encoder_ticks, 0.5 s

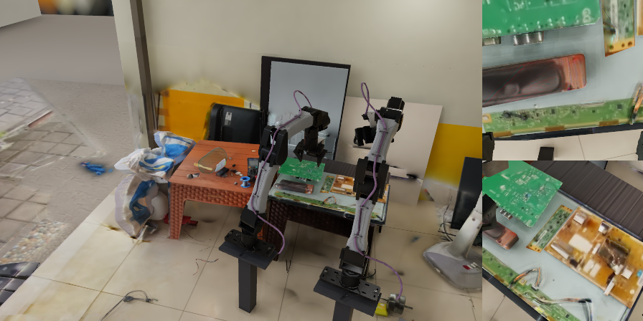R joints 4 99 125 -75 -29 -29, 392 -93 351, 54 52 -67, 69 -72 0, 89. L joints -11 114 118 -84 -4 -12, 405 135 180, 19 3 -98, 3 -100 -3, 77. Camera -1042 -399 1039, 74 45 -49, 52 -85 0
2091,3171,3467,1193,1723,1717,89,1922,3345,3395,1092,2002,1908,77

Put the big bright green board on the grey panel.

2091,3171,3467,1193,1723,1717,90,1701,3101,3352,1154,1774,1710,90
